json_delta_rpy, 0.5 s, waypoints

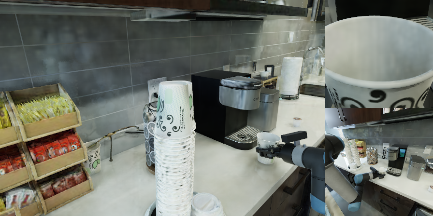R 593 -282 60, 92 -25 -31, -27 -96 1, 77. Camera 166 507 525, 80 -51 -32, -56 -83 -4

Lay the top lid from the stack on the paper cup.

{"arm": {"position": {"x": -20.9, "y": 6.5, "z": 5.9}, "rotation": {"roll": 0.3, "pitch": 0.2, "yaw": 0.0}, "grip": 1.00}}
